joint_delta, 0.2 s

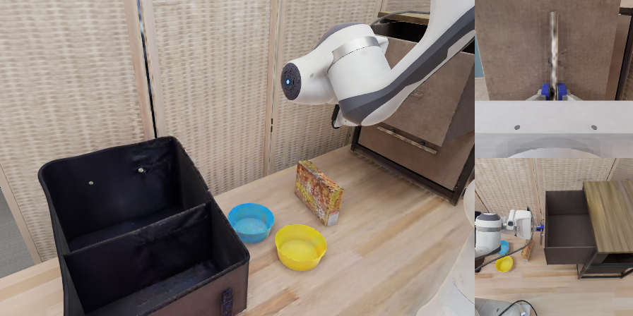R joints -5 -14 10 -151 -78 96 90, 390 -176 351, 2 -99 -17, 1 17 -99, 10. Camera -69 515 588, 73 -46 -51, -53 -85 1

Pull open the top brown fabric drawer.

R520496521498533481497490
